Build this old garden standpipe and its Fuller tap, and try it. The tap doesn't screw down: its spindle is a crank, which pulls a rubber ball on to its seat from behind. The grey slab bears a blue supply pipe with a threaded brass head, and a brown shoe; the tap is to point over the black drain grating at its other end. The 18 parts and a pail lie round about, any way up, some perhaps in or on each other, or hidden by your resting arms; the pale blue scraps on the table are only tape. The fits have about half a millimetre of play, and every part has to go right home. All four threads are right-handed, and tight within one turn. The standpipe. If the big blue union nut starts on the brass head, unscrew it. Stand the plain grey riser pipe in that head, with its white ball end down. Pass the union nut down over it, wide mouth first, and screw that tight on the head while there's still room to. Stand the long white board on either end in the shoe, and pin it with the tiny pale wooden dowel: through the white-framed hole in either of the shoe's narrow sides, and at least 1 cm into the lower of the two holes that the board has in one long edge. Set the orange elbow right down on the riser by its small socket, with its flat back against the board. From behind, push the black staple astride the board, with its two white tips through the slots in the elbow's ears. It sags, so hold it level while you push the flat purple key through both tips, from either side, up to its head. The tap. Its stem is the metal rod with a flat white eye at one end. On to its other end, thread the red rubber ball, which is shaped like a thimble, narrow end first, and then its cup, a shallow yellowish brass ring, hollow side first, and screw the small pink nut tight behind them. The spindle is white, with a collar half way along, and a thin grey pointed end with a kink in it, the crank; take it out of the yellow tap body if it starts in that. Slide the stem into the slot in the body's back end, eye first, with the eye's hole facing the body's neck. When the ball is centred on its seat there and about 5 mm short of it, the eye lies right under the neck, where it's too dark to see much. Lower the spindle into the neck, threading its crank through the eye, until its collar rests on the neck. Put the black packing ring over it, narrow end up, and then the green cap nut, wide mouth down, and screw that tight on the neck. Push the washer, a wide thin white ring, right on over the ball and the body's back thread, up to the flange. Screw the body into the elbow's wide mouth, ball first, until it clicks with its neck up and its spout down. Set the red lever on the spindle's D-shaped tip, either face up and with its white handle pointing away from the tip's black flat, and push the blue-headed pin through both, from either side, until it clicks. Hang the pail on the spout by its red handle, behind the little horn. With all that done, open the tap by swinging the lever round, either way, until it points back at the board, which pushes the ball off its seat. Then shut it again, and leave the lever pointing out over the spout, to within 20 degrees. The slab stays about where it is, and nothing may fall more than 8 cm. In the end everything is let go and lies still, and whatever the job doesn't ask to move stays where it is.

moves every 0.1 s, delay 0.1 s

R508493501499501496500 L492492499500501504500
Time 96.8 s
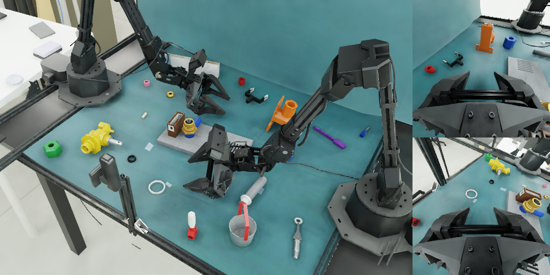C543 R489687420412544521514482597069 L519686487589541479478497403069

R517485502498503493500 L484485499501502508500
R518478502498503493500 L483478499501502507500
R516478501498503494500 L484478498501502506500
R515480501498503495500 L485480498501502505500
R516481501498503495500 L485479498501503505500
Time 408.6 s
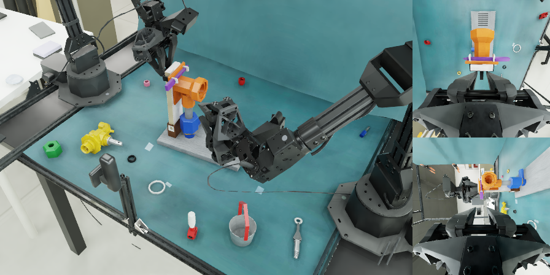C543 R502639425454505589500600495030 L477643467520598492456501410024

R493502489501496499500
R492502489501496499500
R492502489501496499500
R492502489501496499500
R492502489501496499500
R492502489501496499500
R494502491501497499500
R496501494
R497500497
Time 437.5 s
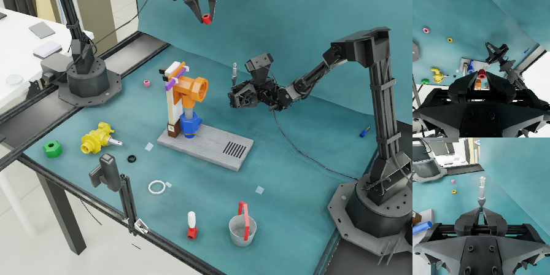C543 R525680504444531577581502559006 L506626504521596480597478495022

R496483506504500503495 L515517501494480512490
R496484506504500503495 L515517501495481512490
R496483506505500503495 L515518501495481512490
R496483505505500502495 L516517501495482510490
R496484505504500502495 L516518501496483510490
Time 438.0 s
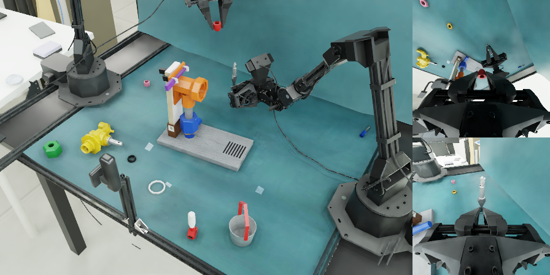C543 R525680504443530577581502559006 L512631504514596478597492524022

R496484505504500502495 L515517501497490507490
R496484505504500502495 L514517502499496505490
R496484505504500502495 L515516501499499503490
R496484505504499502495 L516516502
R495484505504499502495 L511513502
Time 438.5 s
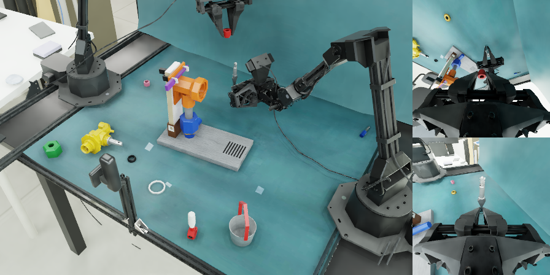C543 R525680504444530577581502558006 L520637504511597476594498535022

R496484505504500502495 L509513502
R496484505504500502495 L508513501
R496484505504500502495 L507513501
R496484505504499502495 L505512501
R496484505504499502495 L503512501
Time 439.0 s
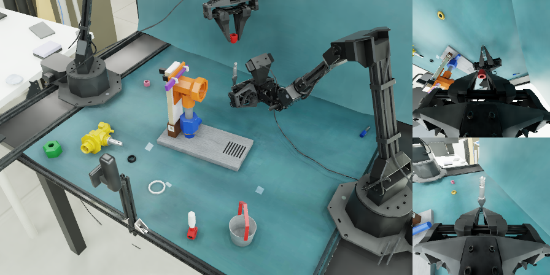C543 R525680504444530577581502558006 L524641504511597476593499536022

R496484505504500502495 L502512501
R496484505504500502495 L500514501
R496484505504500503495 L499515501
R496484505504500502495 L497513501
R496484505504500502495 L497511501
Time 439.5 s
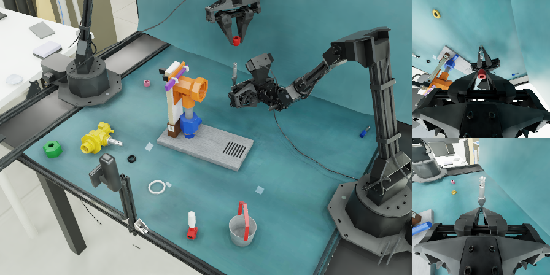C543 R525680504444530577581502558006 L525643504512596476593497536022

R496484505504499502495 L496510501500500503490
R495484505504499502495 L496509501
R496484505504500502495 L496508500500501503490
R496484505504500502495 L496507500500501503490
R496484505504500502495 L496507500500501503490
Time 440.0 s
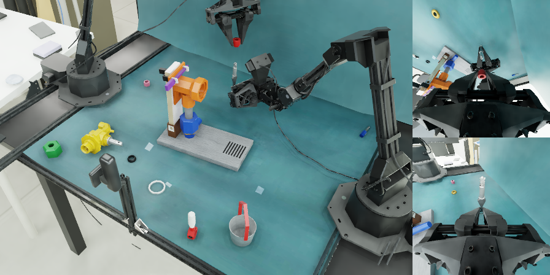C543 R525680504444530577581502558006 L525644504512596476593497536022

R496484505504499502495 L496507500
R496484505504499502495 L496507500
R496484505504500502495 L496507500
R496484505504500503495 L496507500
R496484505504500503495 L496507500
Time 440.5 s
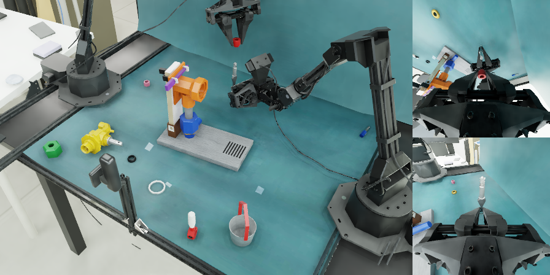C543 R525680504444530577581502559006 L525644504512596476593497536022

R496483505504500502495 L496507500
R496485505504500502495 L497507500
R496484505504500502495 L498505500
R496484505504499502495 L498502500
R495484505504499502495 L499502500
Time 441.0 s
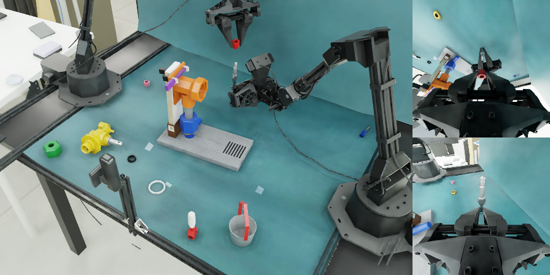C543 R525680504444530577581502558006 L525645504510597476593499536022

R496484505504500502495
R496484505504500502495
R496484505504500502495
R496484505504499502495
R495484505504499502495
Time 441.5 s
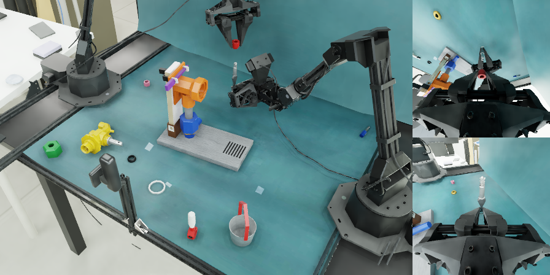C543 R525680504444530577581502558006 L525645504510597476593499536022

R496484505504500502495
R496484505504500503495
R496484505504500503495
R496484505504500502495
R496484505504500502495
R496484505504499502495
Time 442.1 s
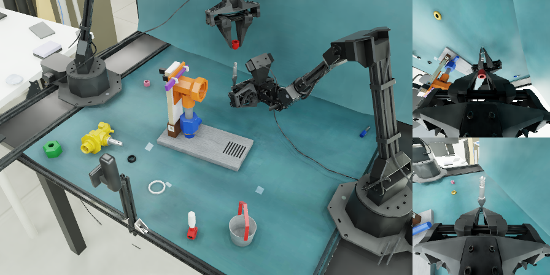C543 R525680504444530577581502558006 L525645504510597476593499536022

R495484505504499502495
R496484505504500502495
R496484505504500502495
R496484505504500502495
R496484505504499502495
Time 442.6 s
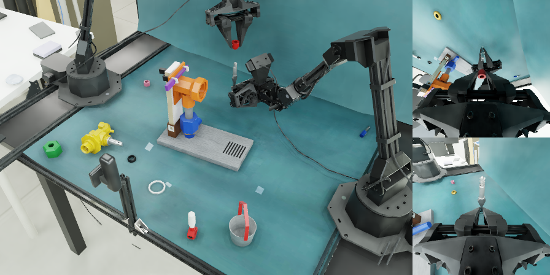C543 R525680504444530577581502558006 L525645504510597476593499536022

R496484505504499502495
R496484505504500502495
R496484505504500503495
R496484505504500502495
R496484505504500502495
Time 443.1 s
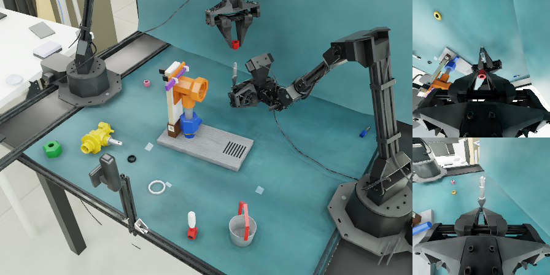C543 R525680504444530577581502558006 L525645504510597476593499536022

R496484505504500502495
R496484505504499502495
R495484505504499502495
R496484505504500502495
R496484505504500502495
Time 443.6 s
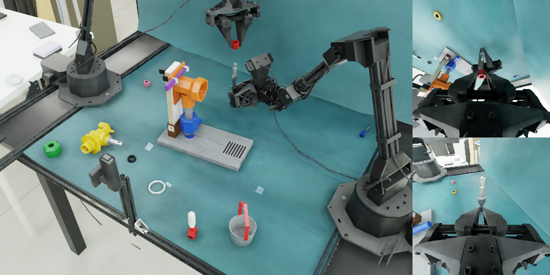C543 R525680504444530577581502559006 L525645504510597476593499536022

R496484505504500503495
R496484505504499502495
R496484505504499502495
R496484505504500502495
R496484505504500503495
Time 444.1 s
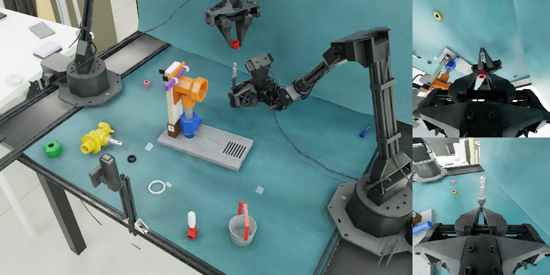C543 R525680504443530577581501559006 L525645504510597476593499536022

R496484505504500503495
R496484505504500502495
R496484505504500502495
R496484505504500502495
R496484505504499502495
R495484505504499502495
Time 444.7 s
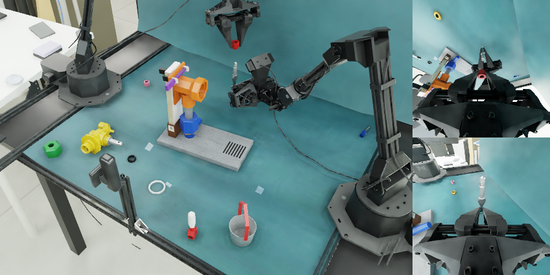C543 R525680504444530577581502558006 L525645504510597476593499536022

R496484505504500502495
R496484505504500502495
R496484505504500503495
R496484505504499502495
R496484505504499502495
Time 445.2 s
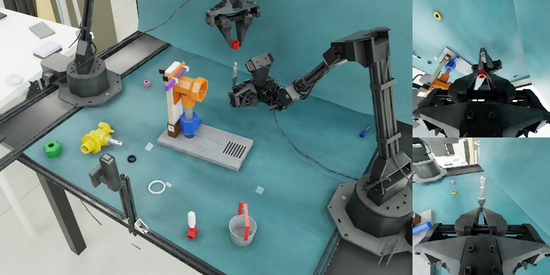C543 R525680504444530577581502559006 L525645504510597476593499536022

R496484505504500502495
R496484505504500503495
R496484505504500503495
R496484505504500502495
R496485505504500502495
R496484505504500502495
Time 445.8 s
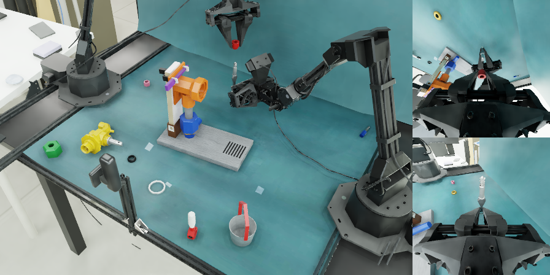C543 R525680504444530577581502558006 L525645504510597476593499536022

R496485505504499502495
R495484505504499502495
R495480506504500502495
R493475508504500502495
R494474508504500503495
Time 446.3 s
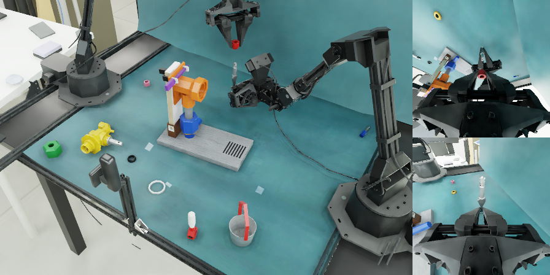C543 R525680505444531577581502558006 L525645504510597476593499536022

R494475506505499503495
R495477505505499503495
R496479504505500504495
R497482504505500504495
R497483503505500503495
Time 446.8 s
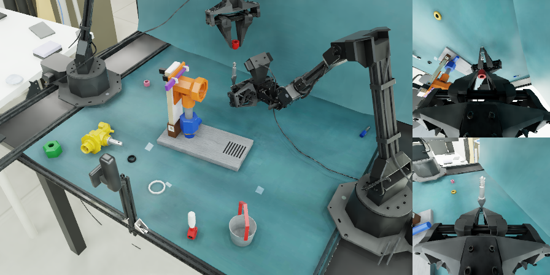C543 R524680505444531577581502559006 L525645504510597476593499536022

R498485503504500503495
R498486502504500502495
R498487502504499502495
R497487502503499502495
R498487502503500502495
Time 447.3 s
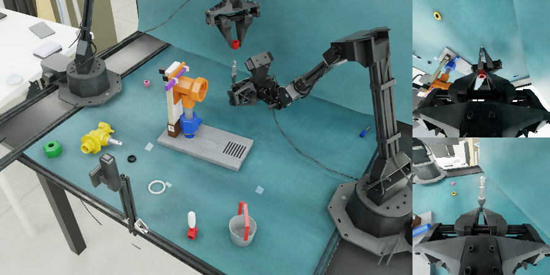C543 R524679505443529577581502559006 L525645504510597476593499536022

R498489502503500502495
R499489502503500502495
R498489502503500502495
R498488503503500501495
R498489502
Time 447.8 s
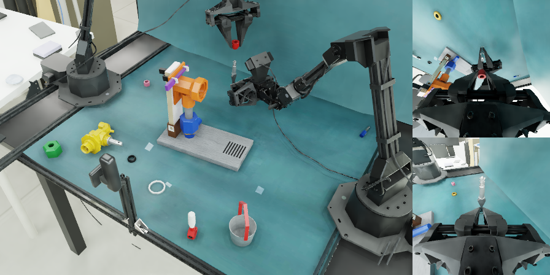C543 R524679505444529577581502558006 L525645504510597476593499536022

R498488502503500501495
R498488502503499502495
R497488502503499502495
R498488502503500502495
R498488502503500501495
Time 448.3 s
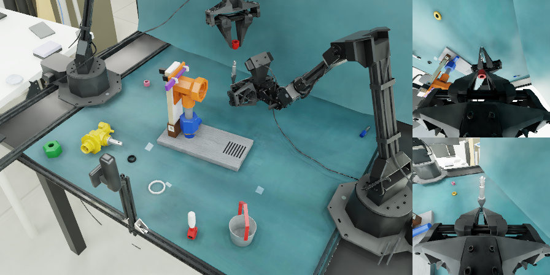C543 R524679505443529577581502559006 L525645504510597476593499536022

R499488502503500502495
R498488502503500502495
R498488502503500502495 L500507500497500500490
R498488502503499501495 L500513500495500500490
R498488502503499501495 L501514501496500500490
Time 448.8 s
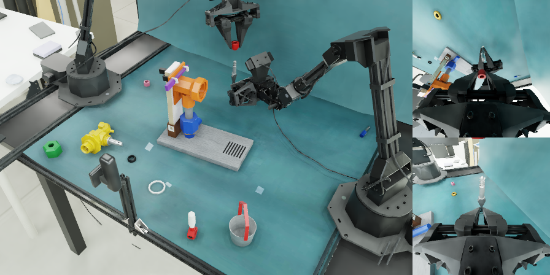C543 R524679505444529577581502558006 L524647504509596474594500535022

R498488502503500501495 L501513502
R498488502503500502495 L500511501
R498488502503500502495 L500511500
R498488502503500502495 L500508500
R498488502503500502495 L500509500
